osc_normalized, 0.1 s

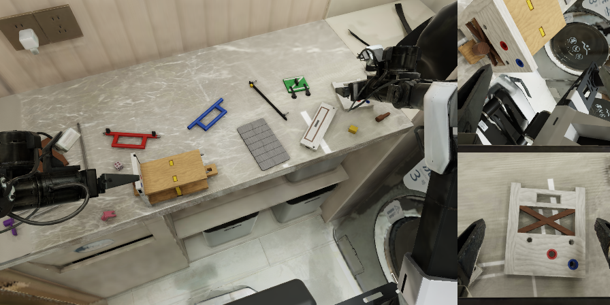R 534 -515 52, 74 -10 -67, -9 -99 4, 100. L 393 131 143, 15 -81 -56, -46 -56 69, 100. Camera 81 10 675, 49 -16 -85, -31 -95 0

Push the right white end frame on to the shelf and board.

[0.025, -0.013, -0.014, 0.010, 0.008, -0.005, -1.00, 0.000, -0.007, 0.005, -0.001, -0.028, -0.011, -1.00]
